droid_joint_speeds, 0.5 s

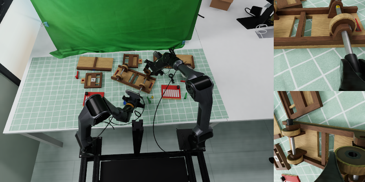R joints 19 119 -90 29 46 28, 443 -64 97, 24 46 -86, -38 -77 -52, 48. L joints -61 110 -32 -43 -49 16, 286 16 44, 78 -37 -50, -45 -89 -4, 16. Camera -170 45 951, 48 -3 -88, -5 -100 1

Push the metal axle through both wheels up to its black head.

[0.00, 0.02, -0.01, -0.02, 0.04, 0.03, 0.55, 0.00, 0.00, 0.00, 0.00, 0.00, 0.00, 1.00]
